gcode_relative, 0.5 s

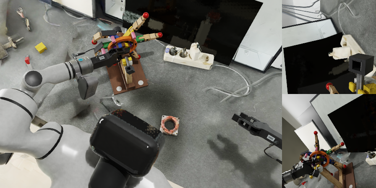R 340 -201 289, 23 90 -38, 60 -43 -67, 43. L 388 236 204, 84 -43 -33, -25 24 -94, 26. Camera 2 -65 1013, 32 19 -93, 51 -86 0

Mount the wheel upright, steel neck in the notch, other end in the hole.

T1 G91 G1 X0.0 Y0.0 Z0.0 A0.0 B0.0 C0.0 S43.0
T2 G91 G1 X3.7 Y3.8 Z-7.1 A0.0 B-0.2 C0.1 S0.0
